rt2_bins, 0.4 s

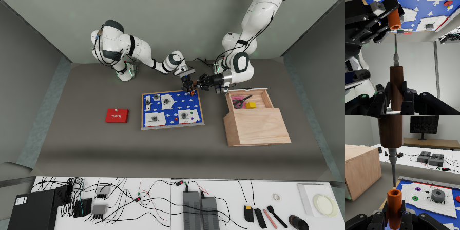R 365 159 224, 86 37 -34, 39 -92 0, 22. L 363 165 360, 8 -98 -20, 100 8 3, 22. Camera 833 38 1054, -33 -4 -94, 0 100 -4

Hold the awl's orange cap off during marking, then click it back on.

0 128 128 128 128 128 128 255 128 128 119 128 128 128 255
